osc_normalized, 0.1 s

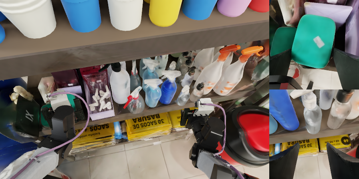R 346 -262 77, 94 13 -31, 13 -99 -1, 57. L 305 266 91, 81 41 -42, 42 -90 -7, 86. Camera 20 -30 816, 49 1 -87, 6 -100 2

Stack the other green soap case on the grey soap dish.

[0.000, 0.000, 0.000, 0.000, 0.000, 0.000, -0.32, -0.093, -0.048, 0.005, -0.006, 0.026, -0.011, -1.00]
